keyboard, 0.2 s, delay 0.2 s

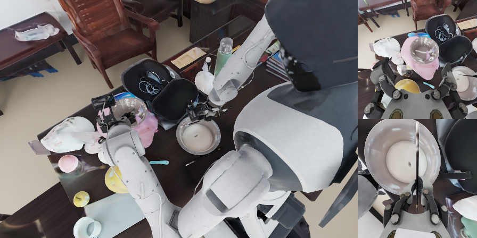R 115 861 491, -32 94 -11, -34 0 94, 6. L -238 633 380, -36 54 76, 91 1 42, 121. Camera 982, 0 87 50, 100 0 0

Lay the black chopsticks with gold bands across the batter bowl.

R> a7 f4 s3 q2 x6
